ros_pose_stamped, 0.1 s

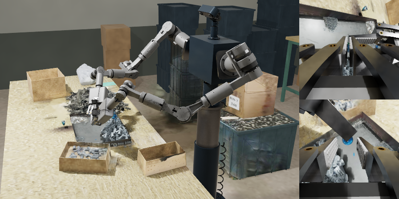R 621 -20 99, 27 70 -66, 84 -51 -20, 34. L 634 4 107, 26 -71 -66, -26 -71 65, 3. Camera 942 1674 845, -32 -88 -34, -94 35 0
right_pose: {position: {x: 0.6213, y: -0.0196, z: 0.0986}, orientation: {x: -0.812, y: -0.413, z: -0.305, w: 0.277}}
right_gripper: {position: 0.0336}
left_pose: {position: {x: 0.6340, y: 0.0043, z: 0.1075}, orientation: {x: 0.908, y: -0.074, z: 0.175, w: 0.375}}
left_gripper: {position: 0.0029}

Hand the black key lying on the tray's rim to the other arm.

right_pose: {position: {x: 0.6176, y: -0.0305, z: 0.1087}, orientation: {x: -0.812, y: -0.413, z: -0.306, w: 0.276}}
right_gripper: {position: 0.0356}
left_pose: {position: {x: 0.6342, y: 0.0045, z: 0.1074}, orientation: {x: 0.908, y: -0.073, z: 0.175, w: 0.374}}
left_gripper: {position: 0.0000}
